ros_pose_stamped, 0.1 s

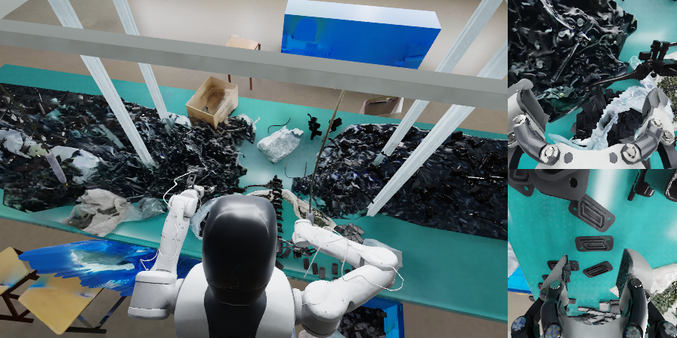R 311 -244 43, 0 0 -100, 100 5 0, 60. L 554 243 223, 79 -12 -60, -15 -99 0, 120. Camera -102 -49 1362, 56 3 -83, 7 -100 1
right_pose: {position: {x: 0.3114, y: -0.2443, z: 0.0426}, orientation: {x: -0.688, y: -0.725, z: -0.001, w: 0.001}}
right_gripper: {position: 0.0604}
left_pose: {position: {x: 0.5535, y: 0.2425, z: 0.2233}, orientation: {x: 0.891, y: -0.067, z: 0.448, w: 0.035}}
left_gripper: {position: 0.1202}

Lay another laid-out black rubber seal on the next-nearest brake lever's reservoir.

right_pose: {position: {x: 0.3103, y: -0.2472, z: 0.0356}, orientation: {x: -0.679, y: -0.734, z: -0.001, w: 0.001}}
right_gripper: {position: 0.0605}
